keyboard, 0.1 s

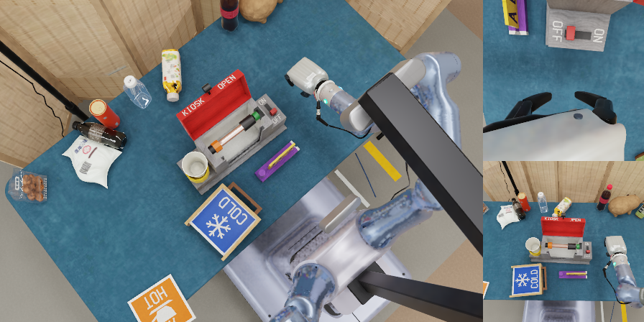R 182 1124 481, 0 100 0, -69 0 72, 33, tips -2 74 130, 0 129 137, -11 89 83, -29 88 79, -49 93 78. L -205 1242 -285, -75 7 66, 21 97 13, 33, tips 8 67 134, 10 122 141, 16 85 84, 33 86 78, 51 92 73. Camera 1292, 1 98 22, 100 -1 0

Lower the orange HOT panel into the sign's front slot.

R> x2 L> d2 f7 k1 e3 j2 x3
